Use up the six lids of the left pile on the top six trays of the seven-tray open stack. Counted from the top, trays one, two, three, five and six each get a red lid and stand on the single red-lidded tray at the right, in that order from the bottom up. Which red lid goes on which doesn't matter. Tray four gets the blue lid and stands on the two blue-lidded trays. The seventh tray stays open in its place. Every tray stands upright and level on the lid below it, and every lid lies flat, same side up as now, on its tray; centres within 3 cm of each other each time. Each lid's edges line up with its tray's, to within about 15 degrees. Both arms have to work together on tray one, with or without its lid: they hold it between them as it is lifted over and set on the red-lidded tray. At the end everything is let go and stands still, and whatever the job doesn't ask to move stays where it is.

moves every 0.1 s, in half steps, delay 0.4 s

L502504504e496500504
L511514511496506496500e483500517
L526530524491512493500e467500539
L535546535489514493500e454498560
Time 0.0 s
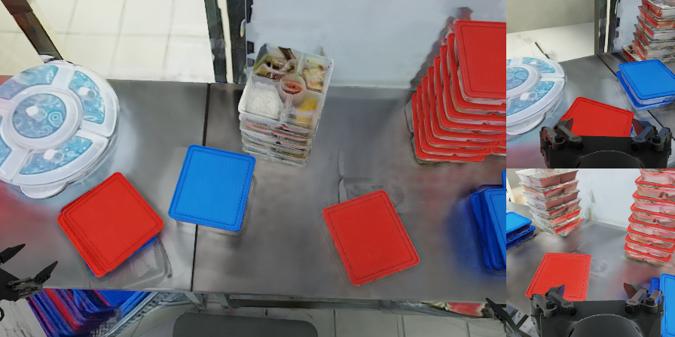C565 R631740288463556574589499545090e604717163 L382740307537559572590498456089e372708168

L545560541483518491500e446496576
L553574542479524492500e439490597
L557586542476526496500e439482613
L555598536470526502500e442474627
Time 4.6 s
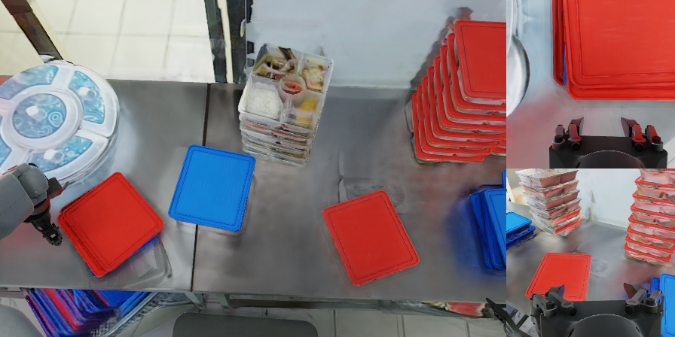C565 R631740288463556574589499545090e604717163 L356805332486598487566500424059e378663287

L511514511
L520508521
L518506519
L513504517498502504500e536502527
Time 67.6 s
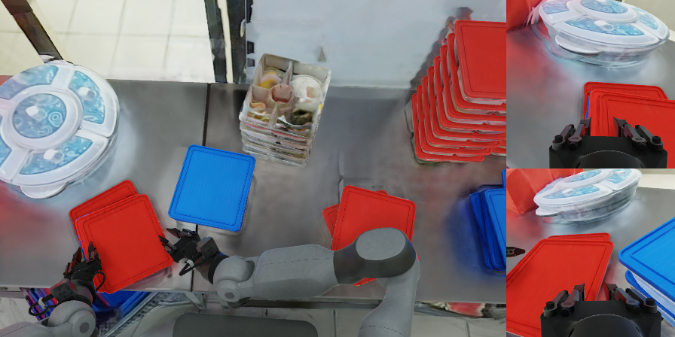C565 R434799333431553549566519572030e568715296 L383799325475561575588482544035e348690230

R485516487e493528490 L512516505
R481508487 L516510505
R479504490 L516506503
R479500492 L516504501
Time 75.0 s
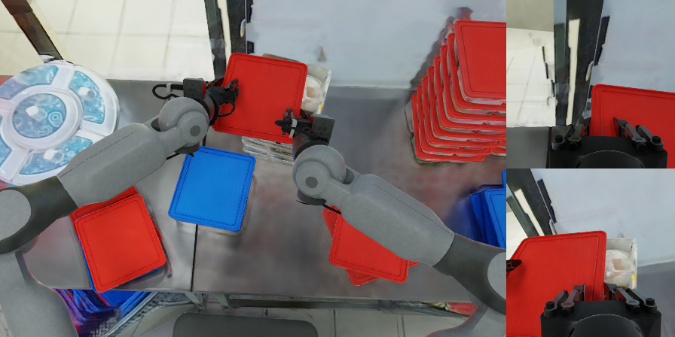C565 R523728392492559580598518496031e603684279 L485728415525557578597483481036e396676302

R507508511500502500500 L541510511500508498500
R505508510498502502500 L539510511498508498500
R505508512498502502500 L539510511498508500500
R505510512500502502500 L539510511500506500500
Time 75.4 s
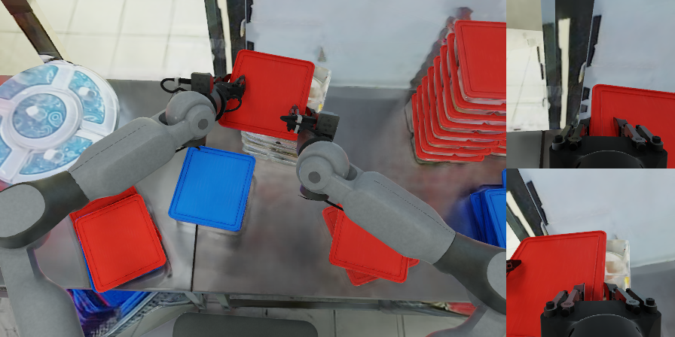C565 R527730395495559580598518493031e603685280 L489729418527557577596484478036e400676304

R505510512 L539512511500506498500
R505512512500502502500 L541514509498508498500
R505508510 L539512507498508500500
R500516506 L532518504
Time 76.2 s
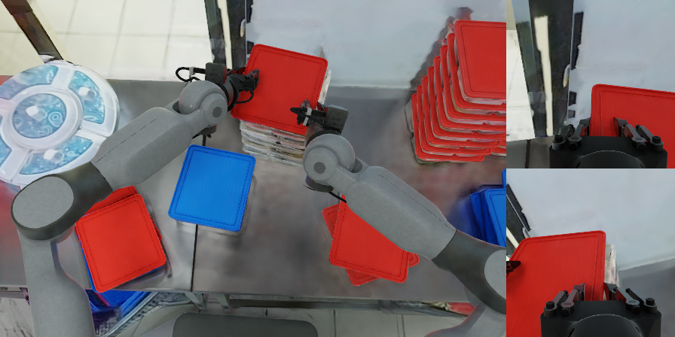C565 R534732400500560580598518487031e602686280 L498732425532557576595484472036e410679308

R492524497 L518524497
R499518490 L510518499
R505510488 L502510502
R509502489500500500540 L494500504500504500540
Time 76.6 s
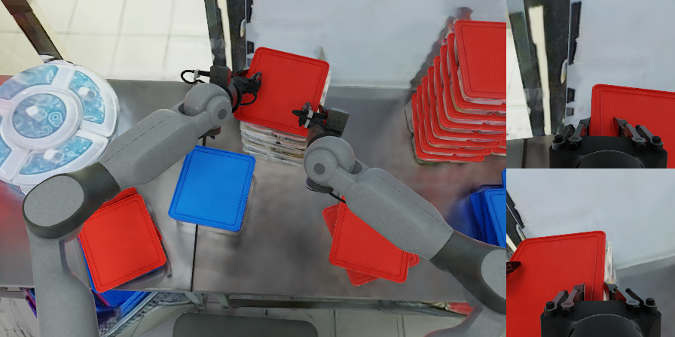C565 R536737401501560580597518486031e603688280 L500737427532557575595484472036e412681309

R513498491500500500540 L486498505500502500540
R511498507498504506540 L484498495496506494540
R506500522499510512528 L492500481493514490522
R500502528499510514516 L494500476493516490511e471486490
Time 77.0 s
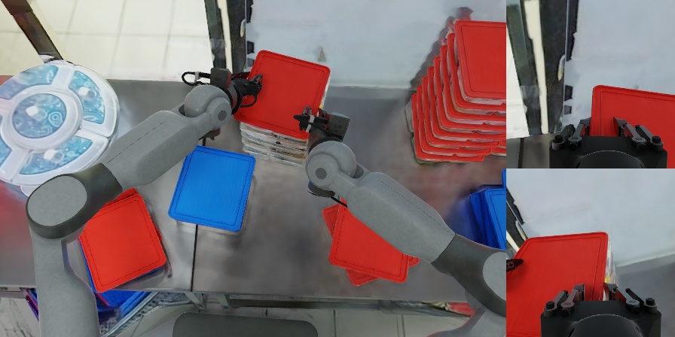C565 R536740400499559580597519487035e604689279 L501740427534557574594483470040e412682309

R496508526499510514507 L498500474491518491500e477484490
R498506528499512514500 L496502474491518491500
R496506524499510512500 L490502479493516490500
R496504526499510514500 L490504479493516490500
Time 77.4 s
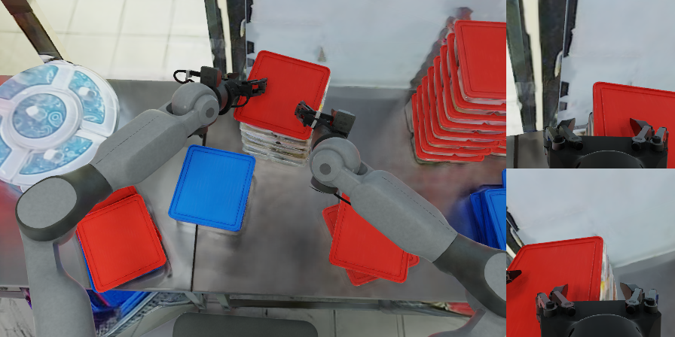C565 R538739402500560580596523483083e603689279 L499740425542558570590477464085e408682308

R496506528499510514500 L494504476491516491500
R498506520499506510500 L493506485493510492500e496486496
R496506520499506510500 L491506485493512492500e498484498
R498504526499510514500 L492504479491516493500
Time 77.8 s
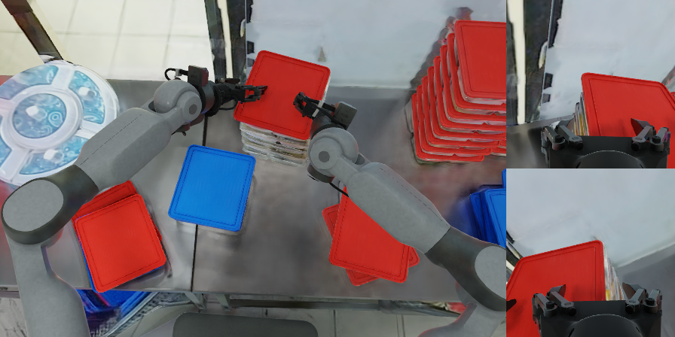C565 R538739408500560580591532475087e601691282 L500739418556558559582468453087e404680306

R498504520499508512500 L491502489494510494500
R498506520499508510500 L491502487495512492500
R498506524499510514500 L494506476493516490500
R496506520501508512500 L487510487494510494500e508488501
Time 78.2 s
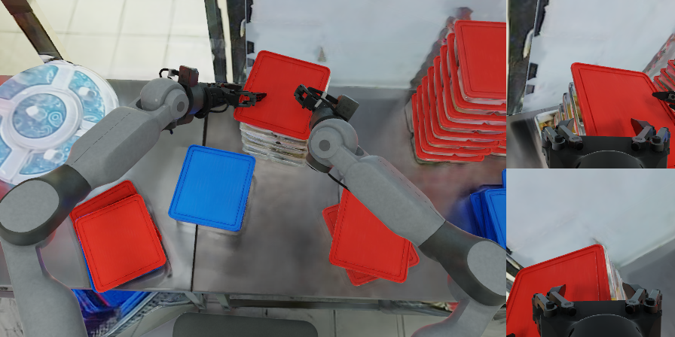C565 R538740413500560580587540470087e598692284 L500740413566557549574460446087e402679305

R497514508 L490516499e512484503
R496524500 L498522504
R492524501 L508520499
R486520503 L514516497
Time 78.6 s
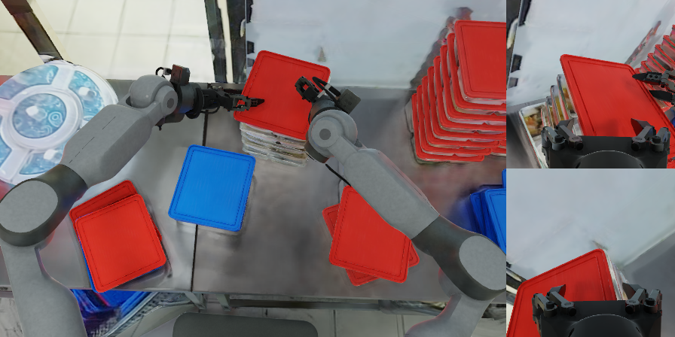C565 R538740417500560580581547464087e595693286 L499740409574554539565453441087e401679305

R482514501498498498485 L520510496500500500485
R480510502498498498486 L524508496500500500485e521486506
R480506500500500500480 L524504498500500500480e523484506
R474502500500500502488 L520502498500502502488
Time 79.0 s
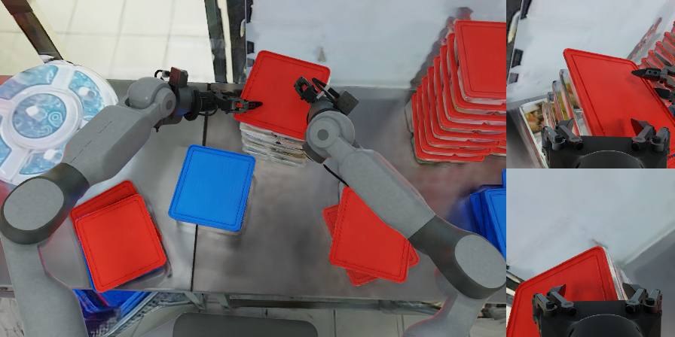C565 R537743418500560580580548464087e594695287 L499743409575555538565452441087e403678306

R470500498500498502486 L522500496500502500485
R464498497500496502490 L529500492500502500487
R463488495500494502487 L529490490500504500484
R463480495500492502487 L529482488500504500485e518476503
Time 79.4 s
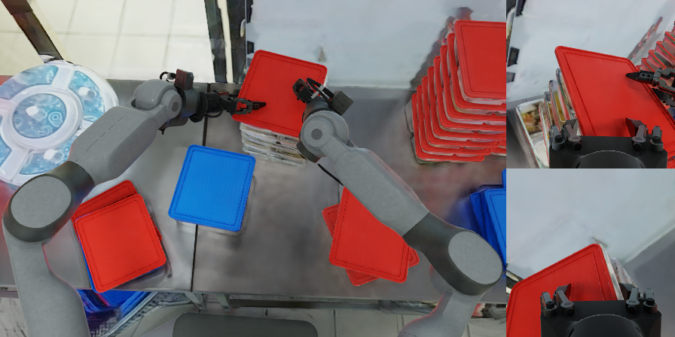C565 R536744419502561580580547462070e592695288 L501744409574554539565452441071e405677306

R469446486500492502488 L534450479500504498485e512456497
R476418480502492502490 L542420471
R489412463504492504490 L557416453
R500426448502490504490 L567430437
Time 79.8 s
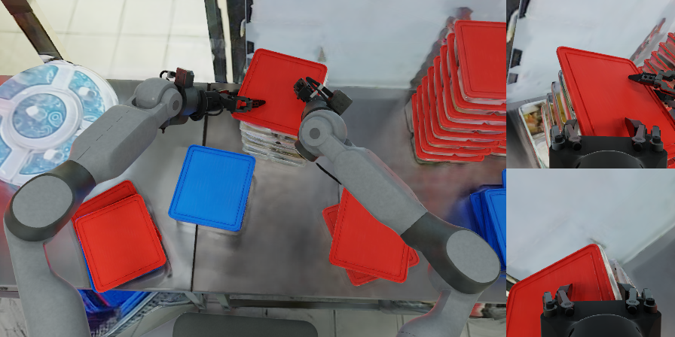C565 R536744419503561579579547461067e592695288 L501744410573555539567453442070e406675306

R502444446500490504490 L569448432500504498490
R496448454502490504490 L563454439
R480466471502492504490 L549470458502504496490e508470493
R467480487502492504490 L536484473502506496490e512480497
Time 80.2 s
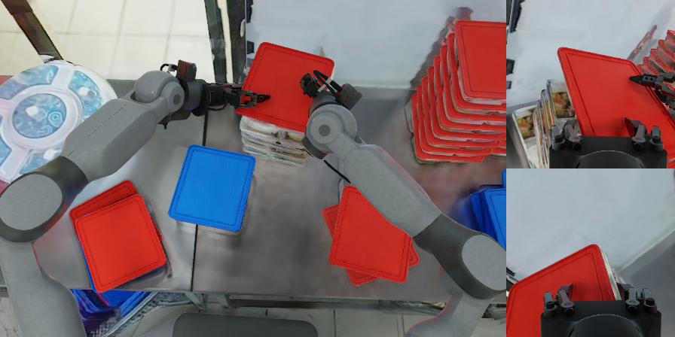C565 R540732414503561579580546461065e596691286 L505732405573556540567453443070e405667304

R459490493502492504490 L529494482500506498490
R461492495502492502490 L531494482500506498490
R462492497502492502490 L531492482500506498490
R462492497502492504490 L531492482500506498490
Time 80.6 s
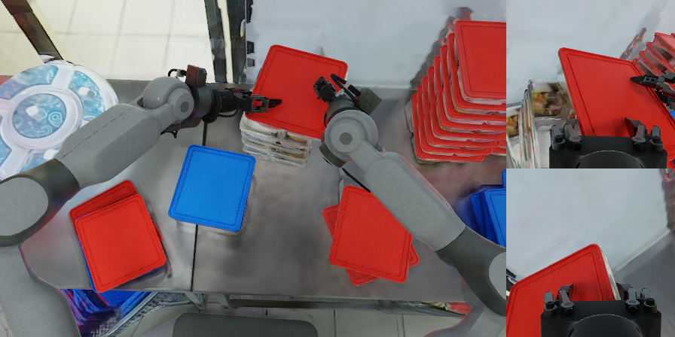C565 R545726407503561579580546462064e603688280 L510726399573555541568453444070e403661302

R462492497502492504490 L531492482500506498490
R462492497502492504490 L531492482500506498490
R462490497502492502490 L533492481500506498490
R462490497502492502490 L533492481500506498490
R469494486502492504490 L540494473500506498490
R476496478502492504490 L545496464
R480498473500490502490 L551498458
R480496473500490502490 L551498458
R476496476502490504490 L545496460
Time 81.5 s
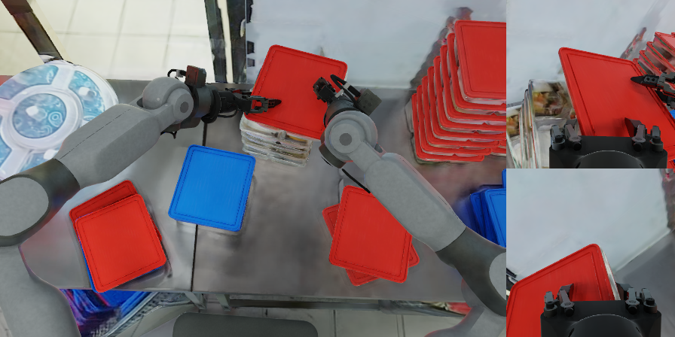C565 R545726407503561579580546462064e603688279 L510726398572555541568453444070e403660301

R474498476502490504490 L545496460
R476498474502490504490 L545496458500504498490e514482499
R476496474502490504490 L547496458e514482499
R478498474502492504490 L549496458
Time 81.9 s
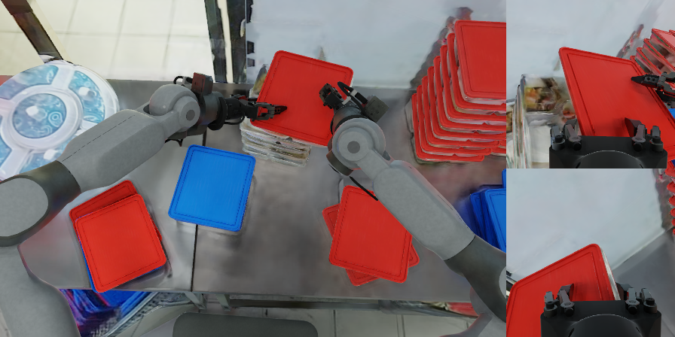C565 R549727403503561579580546462063e607689276 L514727394572555541568453444070e403660301

R474498476500492504490 L545496460500506498490
R474496476502490504490 L547496460
R478496474502490504490 L549496458
R478498474502490504490 L551496456
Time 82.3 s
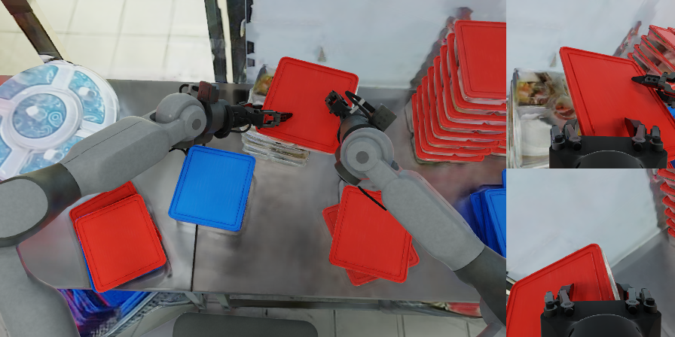C565 R552728399502561579580546463063e610690271 L517728390572556542569453444069e403658301

R476496474502490504490 L549494456502504496490
R474496478502490504490 L545494460
R474496476502490504490 L545494460500506498490
R474496476502490504490 L547492458500506498490
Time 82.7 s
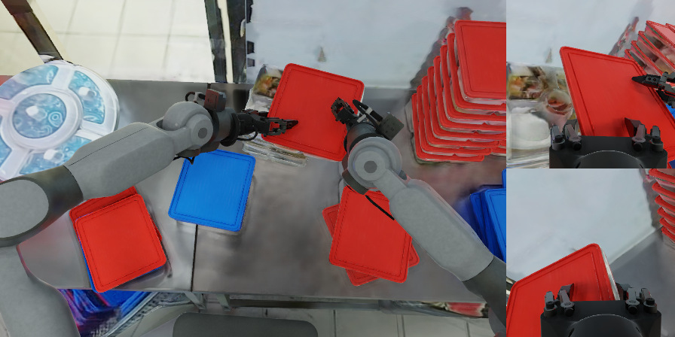C565 R555729395502561579580546463063e613690267 L520730386572556542569453445069e404657301

R478496474500490502490 L549492456500506496490
R476496474500490502490 L549492456500506496490
R474498476502490504490 L547492460502506498490
R474498476502490504490 L547492458502506498490e509508507
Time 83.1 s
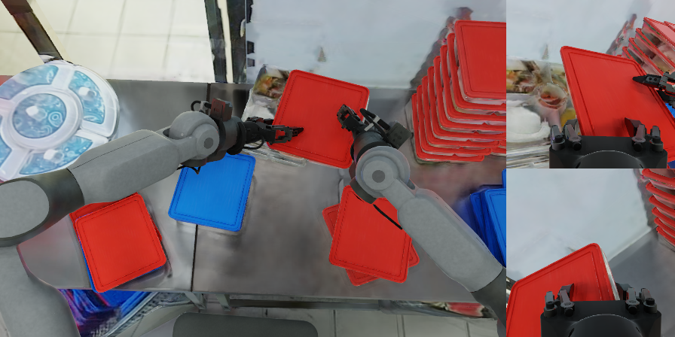C565 R558730391501561579581546463062e616691262 L523731382571556542569453445069e404657301

R476500474502490504490 L547494456e507512508
R474500472500490504490 L549494456500506496490
R474500472500490504490 L547494454500504496490
R472498476502490504490 L545494458500504496490
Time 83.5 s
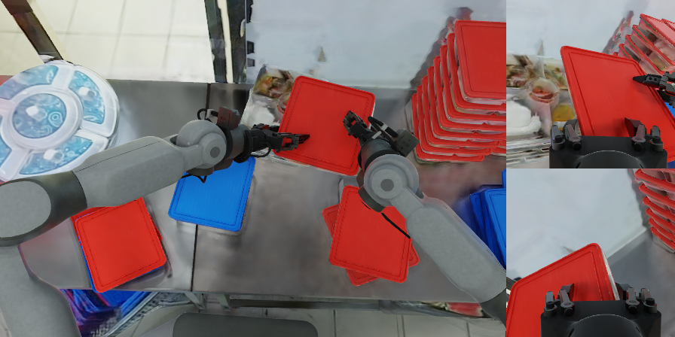C565 R562731387501561579581546463062e619691257 L527732378571556543570453446069e405657301

R472500476502490504490 L545494458500506496490
R474500474502488504490 L547494458500506496490
R474500472500488504490 L549494454502506496490
R476502472500490504490 L549494454502506498490e511514509
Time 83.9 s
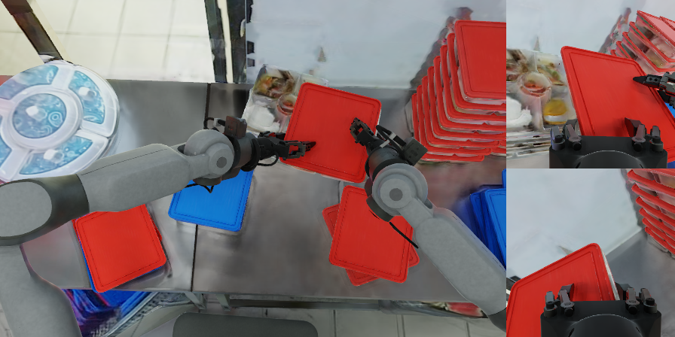C565 R565732383501561579581546464062e621691252 L530733373571556544570453446069e405658301

R470502476500490504504 L545492458500506498490e509516509
R470502474502490504500 L545492458500506496490
R470502474502488504490 L545494456500506496490
R472502472500488504490 L547494454500506496490
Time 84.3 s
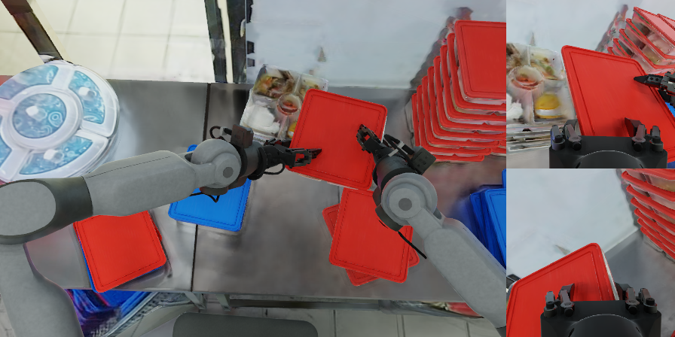C565 R569733379500561579581546464061e624691247 L534734369570556544570453447069e406659302

R472502472500488504504 L547492454502506496490
R468502474500490504500 L543492457502506496490
R468504474500490504500 L543494457500506496490e513514509
R470506474500490504500 L545496456500506496490e513518511
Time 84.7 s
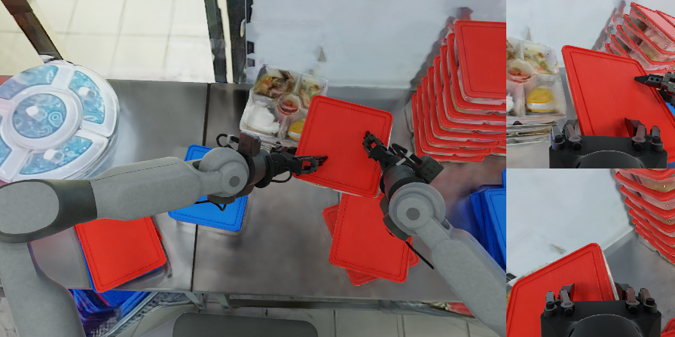C565 R572734375500561579582546465061e625691241 L537735365570556544571453447069e407661303

R472506472502488504500 L547496454500506496490
R472506472502488504500 L547496454502506496490
R470508472500488504500 L547496454502506496490
R468512474500488504500 L543500457500506496490
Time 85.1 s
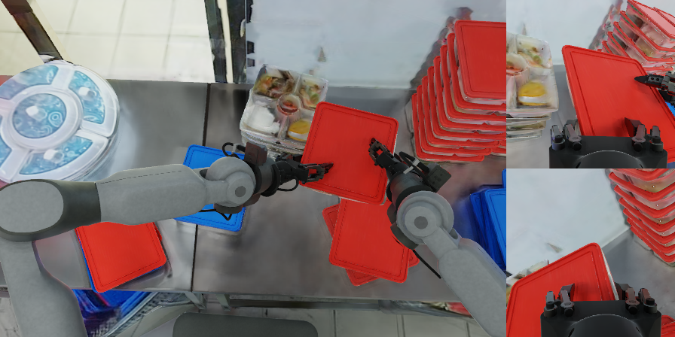C565 R575735371500561579582546465061e627691236 L540737361570556545571453448069e408662304

R466514477500490504500 L543502459500506496490e517522511
R466518477500490504500 L543506459500506496490e517526513
R466518477500488506500 L543504459502506496490
R462514479500488506500 L539500463502506496490
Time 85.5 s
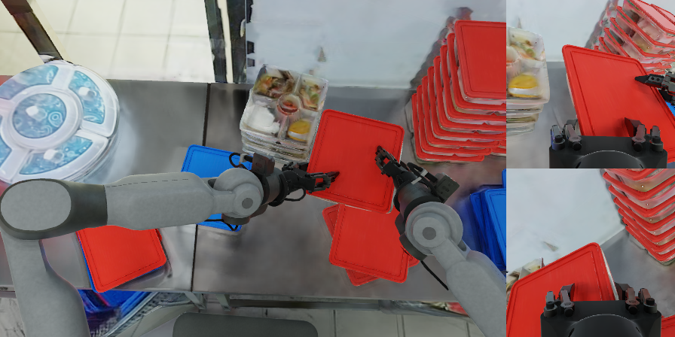C565 R579737367500561579582546466061e628691229 L544739357570556545571453448069e410664305

R462514479500490504500 L539500463502508496490
R462516479500488504500 L539504461500506496490
R464520477500488506500 L541508459500506496490
R464520477500488506500 L541508459500506496490e519524511
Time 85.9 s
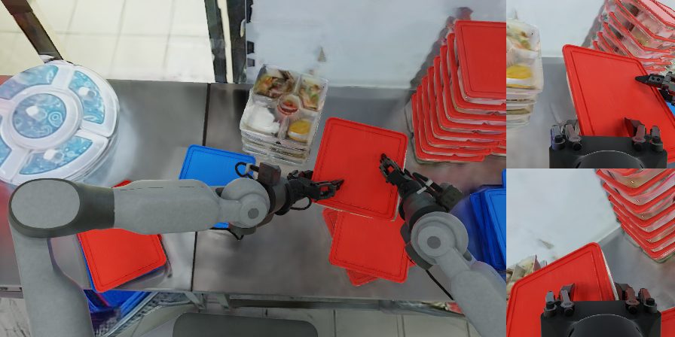C565 R582741363499561579582546466061e628691224 L547742353569556546572453448069e412667307

R460516479500490504500 L537504463502506496490e515526509
R460514479500490504500 L537502463502506496490
R462516479500488506500 L539502461502506496490
R464518479500488506500 L541504461502506496490
